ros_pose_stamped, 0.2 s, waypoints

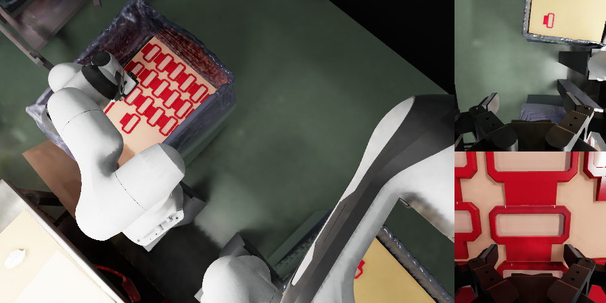R -201 -698 -383, 0 0 -100, 100 7 0, 85. L -368 191 517, -4 1 -100, 100 1 -4, 85. Camera -102 6 1079, -13 -12 -98, -67 74 0
right_pose: {position: {x: -0.2013, y: -0.6976, z: -0.3828}, orientation: {x: 0.680, y: 0.733, z: 0.003, w: 0.000}}
right_gripper: {position: 0.0849}
left_pose: {position: {x: -0.3682, y: 0.1912, z: 0.5171}, orientation: {x: -0.704, y: -0.710, z: 0.009, w: 0.019}}
left_gripper: {position: 0.0850}

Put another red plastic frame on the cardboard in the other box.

right_pose: {position: {x: -0.1993, y: -0.6979, z: -0.3819}, orientation: {x: 0.680, y: 0.734, z: 0.003, w: 0.002}}
right_gripper: {position: 0.0850}
